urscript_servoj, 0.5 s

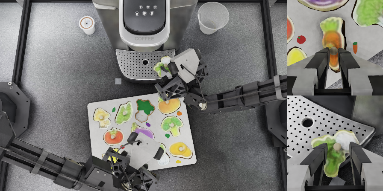R joints 1 15 41 -92 45 136, 147 -63 54, 70 42 -57, 52 -85 1, 28. L joints -26 28 3 21 65 -96, -129 38 27, 34 -8 -94, -48 -87 -10, 10. Camera -138 -1 792, 25 1 -97, 0 -100 -1
servoj([0.0154, 0.2559, 0.7146, -1.6110, 0.7929, 2.3822]) # right
rq_move(155) # right
servoj([-0.4604, 0.4930, 0.0563, 0.3665, 1.1305, -1.6832]) # left
rq_move(220) # left

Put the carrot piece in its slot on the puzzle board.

servoj([0.0154, 0.2559, 0.7113, -1.6110, 0.7920, 2.3828]) # right
rq_move(153) # right
servoj([-0.4789, 0.5048, 0.0351, 0.3662, 1.1378, -1.6733]) # left
rq_move(255) # left
